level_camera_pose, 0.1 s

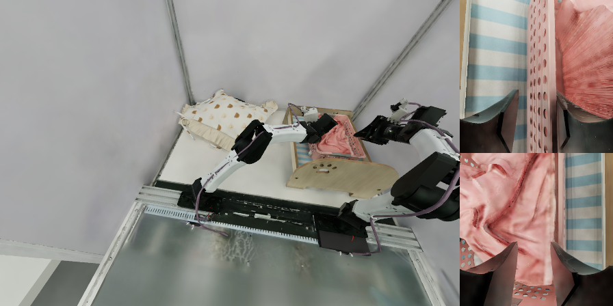R 603 513 505, -9 55 83, 93 35 -13, 36. L 419 588 581, 35 49 80, 90 -40 -15, 36. Camera 734, 0 79 62, 100 0 0
R651628376491555583593535487036 L605647395535549580590460485036

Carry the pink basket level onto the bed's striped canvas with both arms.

R652619374489556582592537487036 L603636393535549580590460484036
